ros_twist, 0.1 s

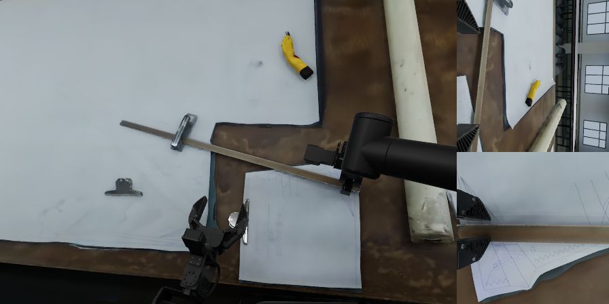R 464 -119 38, 0 0 -100, 97 -26 0, 24. L 377 216 167, 96 -16 -25, -15 -99 4, 108. Camera 151 3 990, 39 24 -89, 10 -97 -22

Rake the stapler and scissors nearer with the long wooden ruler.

right_twist: {linear: {x: -0.012, y: -0.006, z: 0.001}, angular: {x: -0.05, y: -0.02, z: 0.52}}
right_gripper: {position: 0.000}
left_twist: {linear: {x: 0.000, y: 0.000, z: 0.000}, angular: {x: 0.00, y: 0.00, z: 0.00}}
left_gripper: {position: 0.108}
